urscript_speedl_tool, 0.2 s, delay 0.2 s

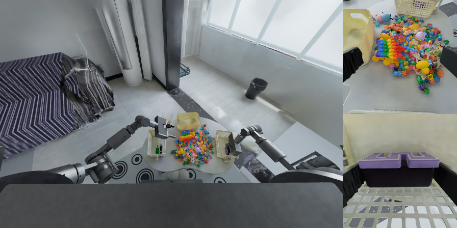R 501 998 411, -1 100 -1, 16 1 99, 80. L 14 807 487, 76 65 8, 11 -1 -99, 92. Base. Camera 1029, 0 77 64, 100 0 0

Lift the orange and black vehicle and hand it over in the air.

speedl(in_tool([0.001, -0.010, -0.228, 0.02, 0.00, 0.00]), a=5) # right
rq_move(47) # right
speedl(in_tool([0.000, 0.000, 0.000, 0.00, 0.00, 0.00]), a=5) # left
rq_move(10) # left
set_base([0.000, 0.000, 0.00])
